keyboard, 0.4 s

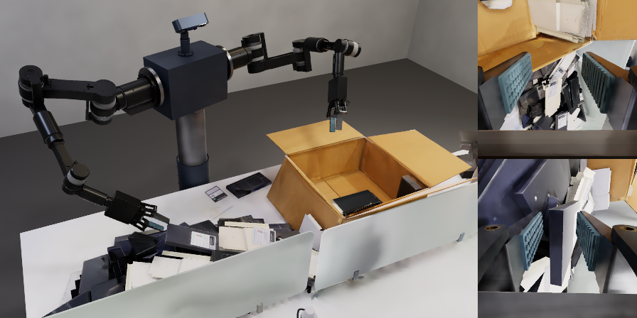R -278 1133 1234, 84 54 6, 54 -84 8, 33. L 395 942 1600, -6 77 -64, 24 -61 -76, 48. Camera 1344, 0 56 83, 100 0 0

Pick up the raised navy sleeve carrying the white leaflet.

R> d18 f8 w2 l1 z4
